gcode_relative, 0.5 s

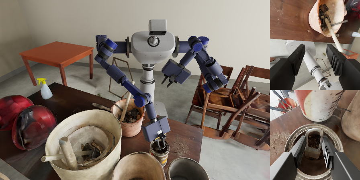R 813 -5 148, 48 28 -83, 50 -87 -1, 24. L 515 50 366, -11 -47 -88, -21 -85 48, 34. Base. Camera 1305 -162 862, -83 2 -56, 2 100 0

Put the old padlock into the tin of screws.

T1 G91 G1 X-1.2 Y-0.2 Z-22.5 A0.0 B0.0 C0.0 S0.0
